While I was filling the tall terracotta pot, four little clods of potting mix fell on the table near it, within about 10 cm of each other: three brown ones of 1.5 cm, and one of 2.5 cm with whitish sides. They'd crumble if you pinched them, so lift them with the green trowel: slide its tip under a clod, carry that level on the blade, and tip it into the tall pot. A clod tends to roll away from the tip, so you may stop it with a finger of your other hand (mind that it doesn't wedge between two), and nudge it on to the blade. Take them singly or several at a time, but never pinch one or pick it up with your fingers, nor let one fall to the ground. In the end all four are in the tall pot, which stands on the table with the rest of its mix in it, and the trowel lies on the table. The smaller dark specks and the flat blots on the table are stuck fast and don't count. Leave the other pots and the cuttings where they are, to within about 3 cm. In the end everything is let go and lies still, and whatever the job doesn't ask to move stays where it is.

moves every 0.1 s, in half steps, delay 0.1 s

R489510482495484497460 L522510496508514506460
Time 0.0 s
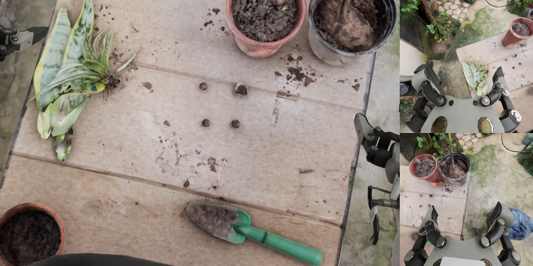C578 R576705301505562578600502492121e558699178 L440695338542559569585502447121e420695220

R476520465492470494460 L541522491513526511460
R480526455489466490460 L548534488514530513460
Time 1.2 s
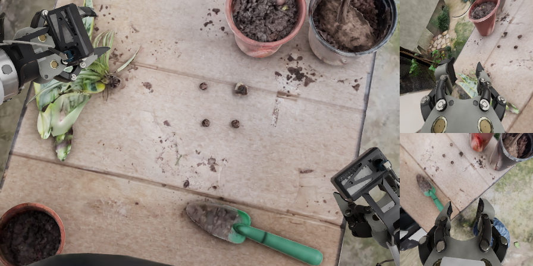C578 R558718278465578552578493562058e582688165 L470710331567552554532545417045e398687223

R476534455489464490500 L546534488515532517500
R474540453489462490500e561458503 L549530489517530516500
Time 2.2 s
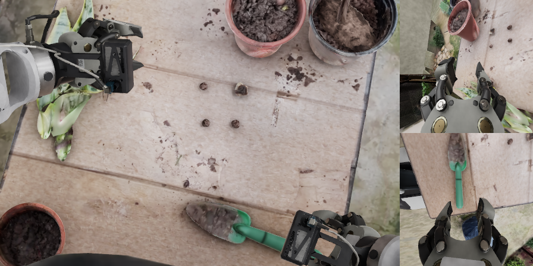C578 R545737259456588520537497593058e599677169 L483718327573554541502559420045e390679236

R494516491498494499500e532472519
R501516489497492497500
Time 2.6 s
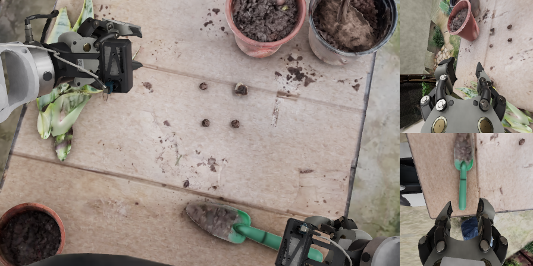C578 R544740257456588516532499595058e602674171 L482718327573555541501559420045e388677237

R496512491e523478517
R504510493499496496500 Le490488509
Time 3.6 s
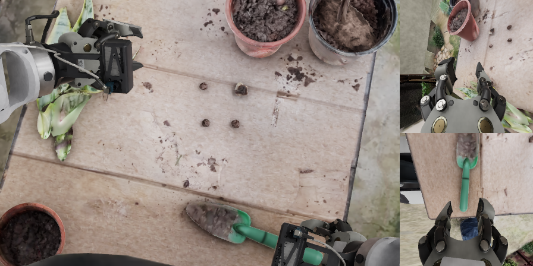C578 R543744255457589514529499596058e604673173 L483718327573555541501559420045e387676238

R482530503e503502520
R488518503e514490521
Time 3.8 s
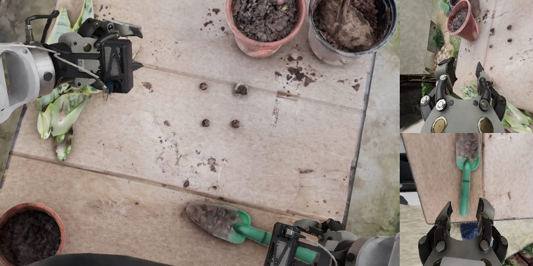C578 R540747256456589514529499596058e602674174 L483718327573555541501559420045e387676238

R500516500
R500516502
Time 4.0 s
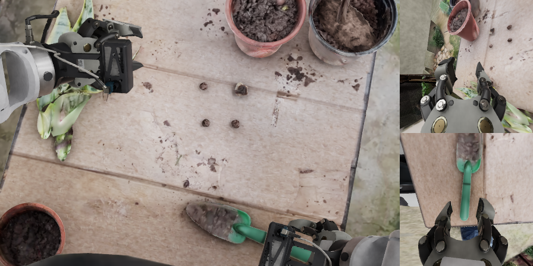C578 R540749256456589514528499596058e603674176 L483718327573555541501559420045e387676238

R496518501
R496510501e510492514
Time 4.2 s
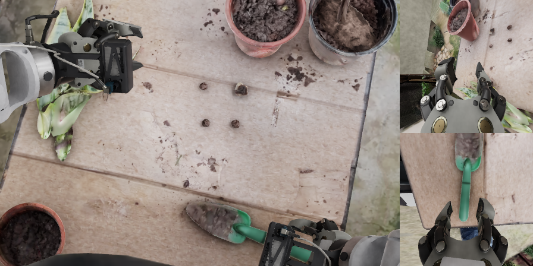C578 R540751256456589514529499596058e603674177 L483718327573555541501559420045e387676238

R496508501e512488515
R502512501
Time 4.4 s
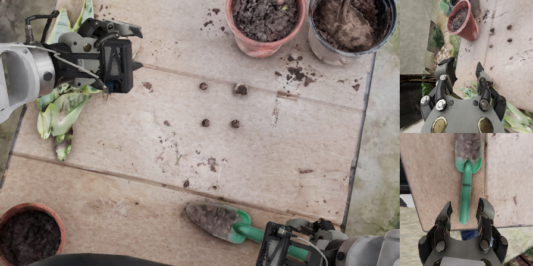C578 R539752256456588514529499596058e604674178 L483718327573555541501559420045e387676238

R498514500
R496512501
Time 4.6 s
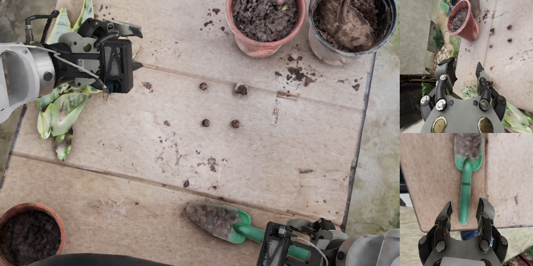C578 R539753256456589514528499596058e604673178 L483718327573555541501559420045e387676238

R496506501
Re506494509
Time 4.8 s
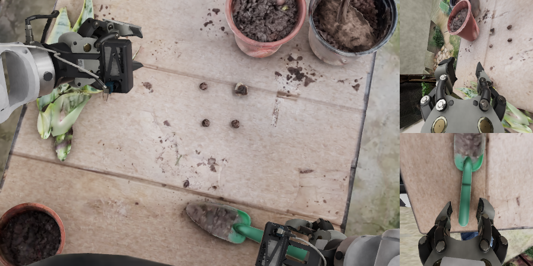C578 R539754256456589514528499596058e604674179 L483718327573555541501559420045e387676238

Re506492509
hold
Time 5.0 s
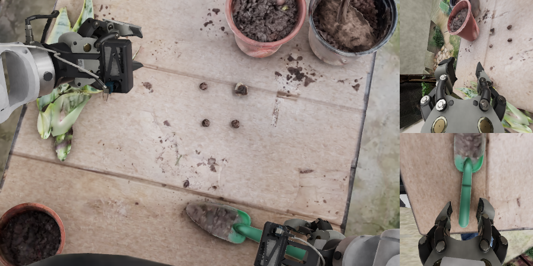C578 R538754256456589514529499596058e604673179 L483718327573555541501559420045e387676238

hold
hold
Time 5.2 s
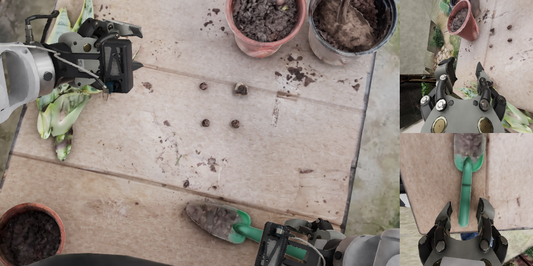C578 R539754256456589514528499596058e605673180 L483718327573555541501559420045e387676238

hold
R500500500500500500460
R500500500500500500460
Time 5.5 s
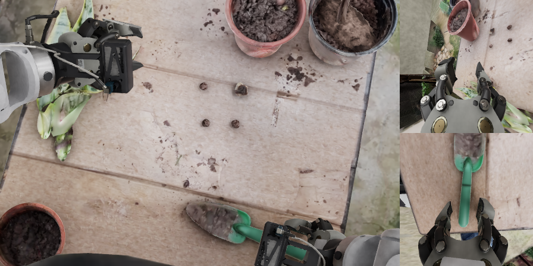C578 R539754256456589514528499596052e605673180 L483718327573555541501559420045e387676238

R500500500500500500460
R500500500500500500473
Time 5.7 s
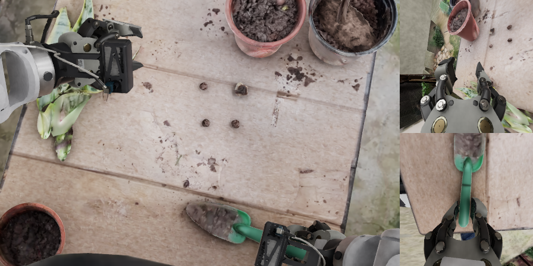C578 R539754256456589514528499596025e605673180 L483718327573555541501559420045e387676238

R500500500500500500477
R500500500500500500477
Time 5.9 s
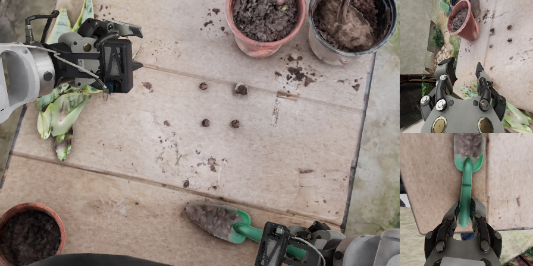C578 R539754256456589514529499596023e605673180 L483718327573555541501559420045e387676238

R500500500500500500477
R502484501 L518510497507512504500
R503468505 L535520493513526511500
R513458528501498496490 L543524491516532514500
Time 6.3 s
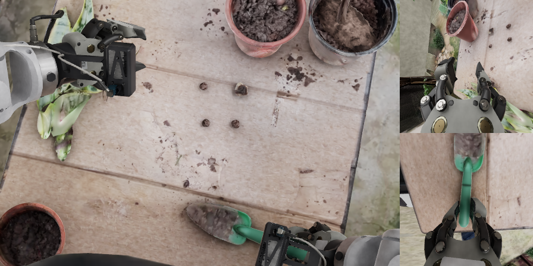C578 R539753256456589513529500596023e605672180 L485719327574555539495562422045e388675240

R522456544500498492490 L546522492516532514500
R526456559500498492490 L547522490516532514500
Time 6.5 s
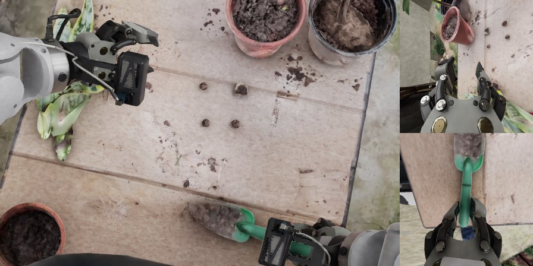C578 R541749258458590512528501596023e606672181 L488722326575557534482566427045e389674245

R525456564500498492490e508492556 L547522490516532514500
R518472545e510486541 L530512494510518508500
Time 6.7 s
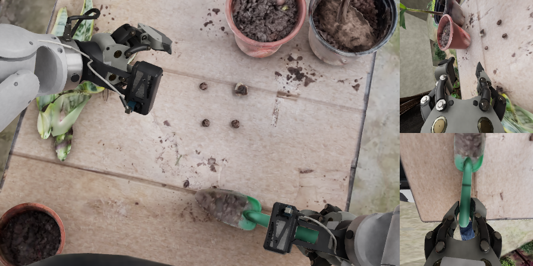C578 R543745263460591510527501596023e606672186 L493725325575559529471569434045e392674249

R522478544500498494490 L528510497508516506500
R527480551498496490490 L533516493511524510500
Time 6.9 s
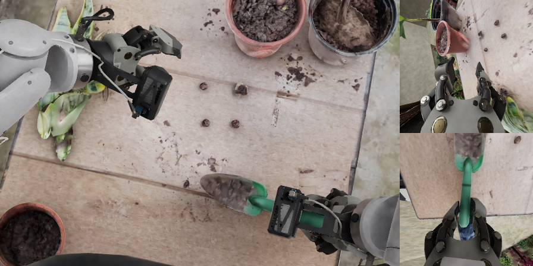C578 R545743268462592510527500596023e607670190 L495726324575561526464571439045e394673252

R522478552500498492490 L531512494510520508500
R518480553500498494490 L530512494510520508500
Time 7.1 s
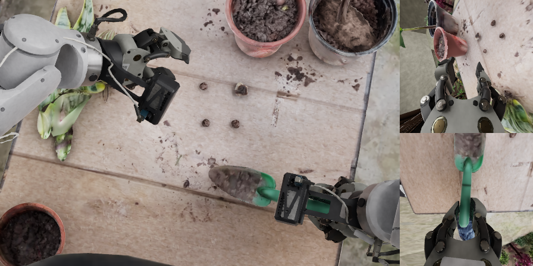C578 R548741272465593509526501597023e607671194 L498728324575562522457572445045e396672255

R525484558498498492490e498488558 L537518492513526511500
R521484550500498494490e503482551 L531512494510520508500
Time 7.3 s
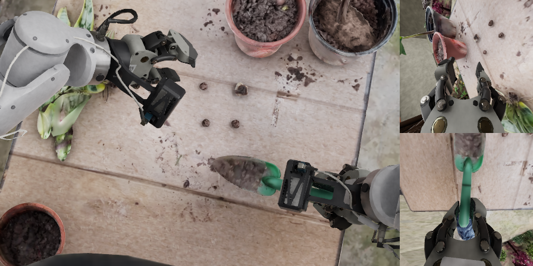C578 R550739277467594507525501597023e606670199 L501730323574564519451572451045e398672257

R526486551499498490490 L531512494510520508500
R529488559497498488490 L535520493513524511500
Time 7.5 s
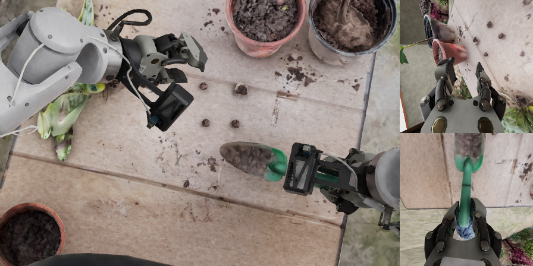C578 R553738282470595507525501597023e606669204 L503731323574565516445572458045e401671260

R519488551499498494490 L531512494510520508500
R518490553499498494490e495474553 L531512494510520508500
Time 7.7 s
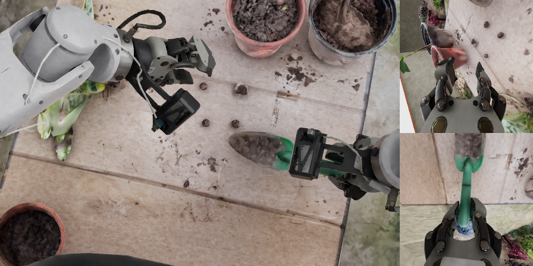C578 R556737287474596506525501597023e605668209 L506733322573567513440572466045e404670263

R526496559498496490490e492468564 L533520493513524511500
R526492551499498490490 L531514492508520508500
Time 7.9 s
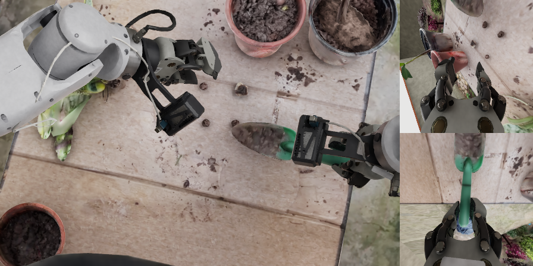C578 R558737292476597504524502597023e604666214 L509735322571569511435571474045e407669265

R521494550500498492490 L532520496508518508500
R524498552498496492490 L534528497511520510500
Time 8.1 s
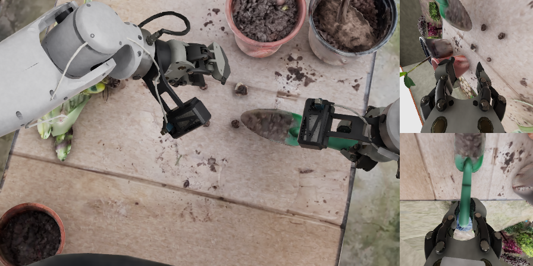C578 R561736297479598504523501597023e603664219 L512737321570571509431570481045e410669268

R516496539499498494490e491470544 L527518493508516506500
R513498534499500494490e492464541 L522518498505512505500
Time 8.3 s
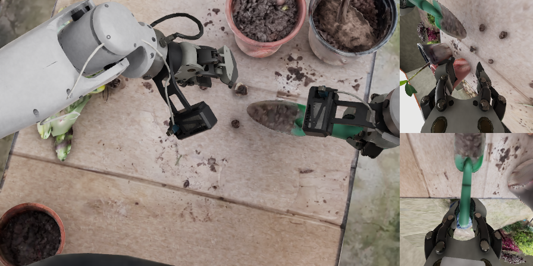C578 R563737302481598502522502597023e601662223 L515740321568573507428568488045e414668270

R517502535498498492490 L523526500505512505500
R518500537499498494490 L528526495505512505500
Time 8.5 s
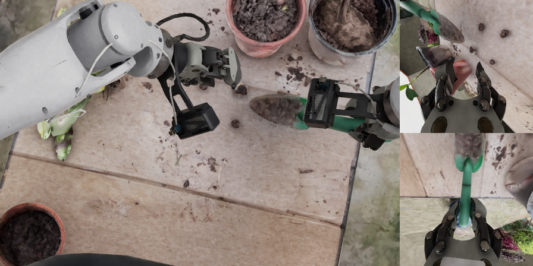C578 R565737305483598502522502597023e600659227 L516742321567574506426567492045e417668271

R510498522 L515514496503508503500
R509502512 L514512497503506503500
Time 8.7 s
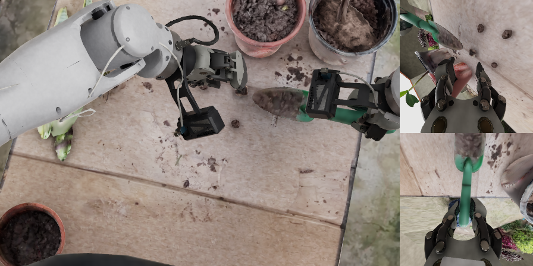C578 R566737308484599501522503598023e599655231 L518744321566575504425566496045e421668272

R499508504 L515514500503506503500
R500508502 L515514496503508503500
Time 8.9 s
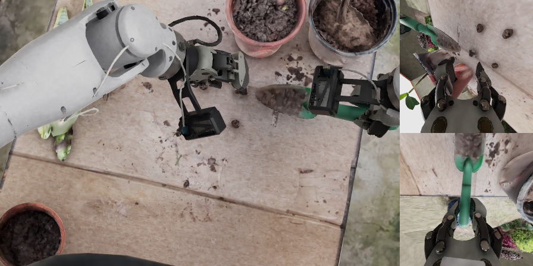C578 R567737308484599501522502598023e599654232 L519745321565576504424565498045e423668272

R499506502 L512512499502506501500
R501506504500498498490 L512510497502504501500
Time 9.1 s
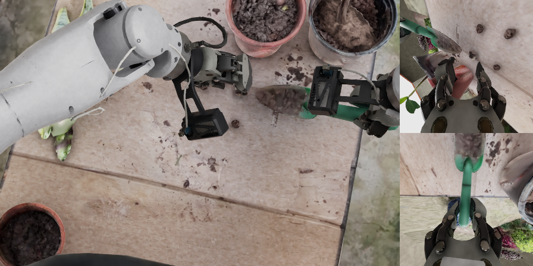C578 R567738309485599501522502598023e599654233 L520747321565576504424565501045e425667272

R499506504e497482513 L512512497501504504500
R501506504 L512510497502506501500
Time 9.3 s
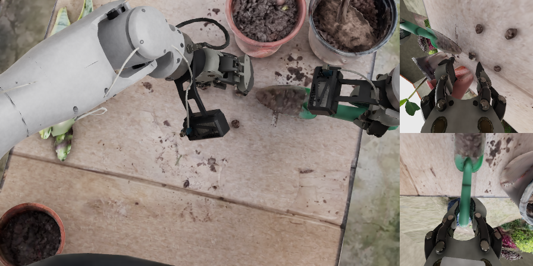C578 R567739309485599501522503598023e598653233 L521748321564577503423564502045e427667273

R503504503 L510506498
L503504497e508492506
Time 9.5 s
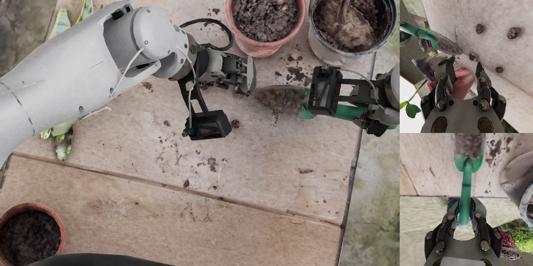C578 R567740309485599501522503598023e598652234 L522749321564577503423564504045e428667273

Re501492504 L505500497e504490507
Re501492504
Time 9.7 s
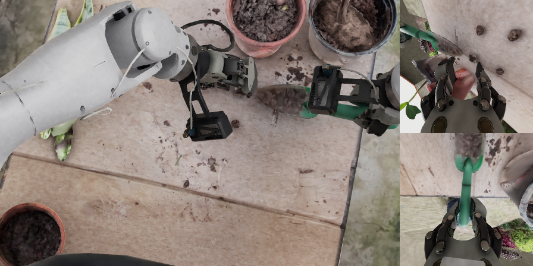C578 R567740309485599501522503598023e598651234 L522749321564577503423564504045e429667273

hold
hold
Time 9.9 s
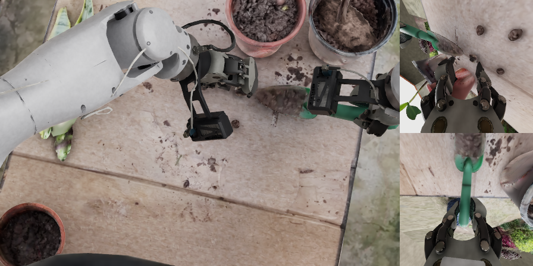C578 R567740309486599501521503598023e598651235 L523749321564577503423564504045e429666274

hold
hold
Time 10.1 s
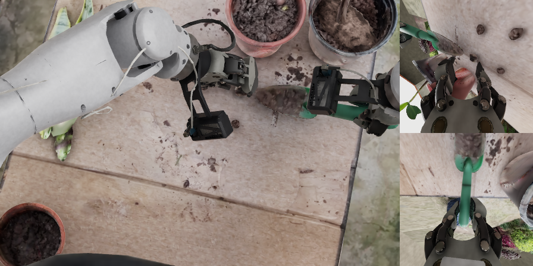C578 R567740309485599501521502598023e598651235 L522749321564577503423564504045e429666274

hold
hold
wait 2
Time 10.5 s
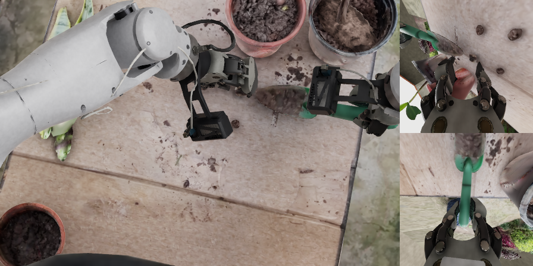C578 R567740309485599501521502598023e598651235 L522749321564577503423564504045e429666274

R496510501497502503490 L499506502
R493522504493504506490 L499512502
R492522502495502503490 L502516500
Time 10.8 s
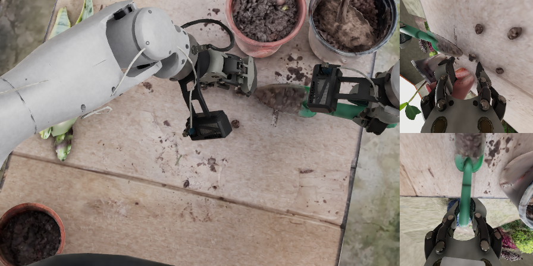C578 R567741310484599500522504597023e597651236 L522750322564577503423564504045e429666274

R498512500 L505516497
R492504502500500498490e491482515 L505514495
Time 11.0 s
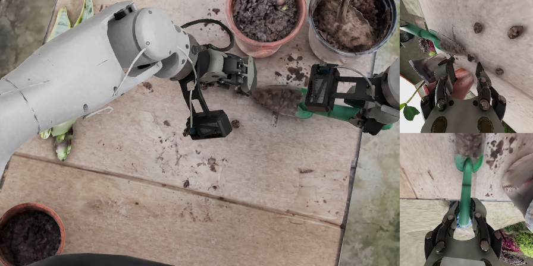C578 R566743310483598498523506597023e595651238 L522751322564577503423564504045e430667273

R490506502e490480517 L507510494
R491502504 L507506494
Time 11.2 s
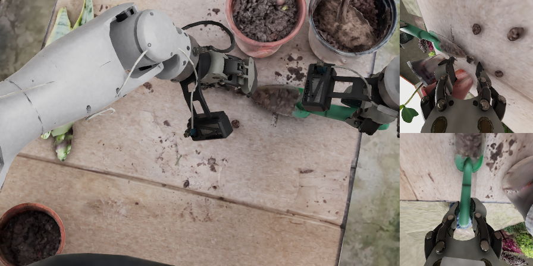C578 R565744310483598498523506597023e594649239 L523752322564577503423564504045e431667273

R487502505 L503504495
R479504505 L501502498
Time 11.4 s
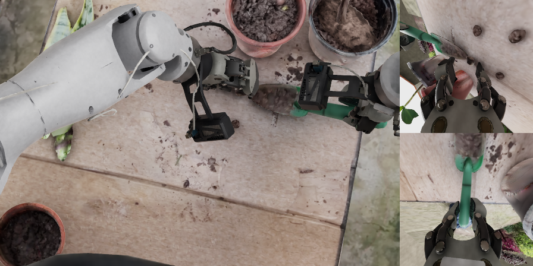C578 R564744311483599498523506597023e593648240 L523753321564577503423564504045e432667273

R475504506 L501500498
R476504504e482490517 L501496498
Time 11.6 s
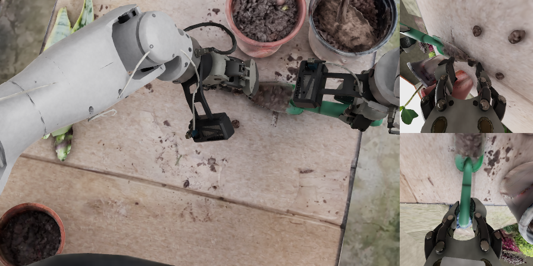C578 R561744312484599498523506597023e592648241 L523753321564577503423564504045e432667273

R482506501e486488516 L501492498
R494502501 L498490500
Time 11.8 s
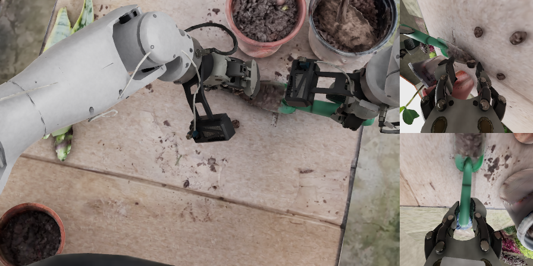C578 R559744312483598498523506597023e591648242 L524752321564577502423564505045e432667273

L497490503
L504490501
